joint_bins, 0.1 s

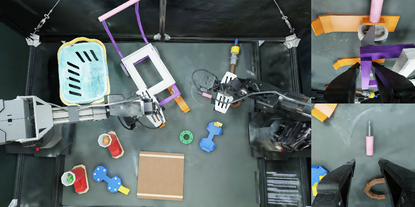R joints -36 -8 47 7 37 -20, 155 -221 65, 7 22 -97, 94 -34 -1, 37. L joints 11 19 13 10 40 151, 114 4 77, 17 -29 -94, 85 53 -1, 14. Camera 3 7 866, 15 2 -99, 1 -100 -1

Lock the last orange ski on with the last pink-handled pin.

127 127 129 128 127 126 162 128 128 128 128 128 128 0
